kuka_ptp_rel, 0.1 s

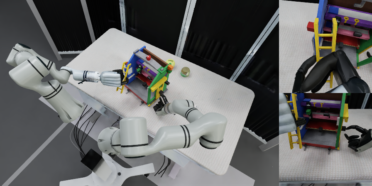R joints 44 -76 34 -90 -87 -28 -205, 406 -117 74, 82 57 0, 0 0 -100, 30, tips -17 96 111, -32 122 134, -29 87 77, -41 86 60, -60 81 54. L joints -13 -81 -27 -107 -42 -37 -106, 335 95 186, 72 -7 -69, 0 -100 10, 37, tips 18 92 115, 42 121 139, 36 84 80, 48 85 63, 64 81 53. Camera -136 -338 976, 46 31 -83, 57 -82 0

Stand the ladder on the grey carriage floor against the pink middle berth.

R: GRIP(35.5)
L: PTP_REL {A1 -1.85, A2 -1.63, A3 -0.15, A4 2.40, A5 1.45, A6 -0.60, A7 0.75}
L: GRIP(0.0)
